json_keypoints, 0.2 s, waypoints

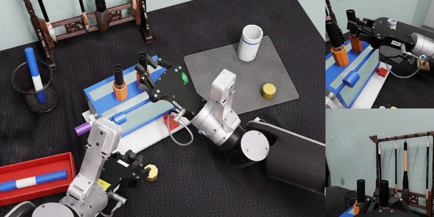R 559 -40 187, 76 57 32, 60 -80 -2, 17. L 421 30 85, 55 -61 -57, -74 -68 1, 17. Camera 119 59 840, 46 -14 -88, -29 -96 0
{"right": {"points": [468.2, -108.2, 149.2, 548.2, -25.2, 187.5, 570.6, -54.9, 186.9]}, "left": {"points": [354.1, 102.4, 153.3, 407.0, 17.2, 85.0, 434.1, 42.1, 84.7]}}

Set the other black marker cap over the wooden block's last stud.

{"right": {"points": [467.4, -107.4, 147.3, 553.4, -31.7, 184.5, 565.3, -47.8, 184.1]}, "left": {"points": [354.2, 102.4, 153.4, 413.1, 22.8, 84.9, 427.8, 36.4, 84.8]}}
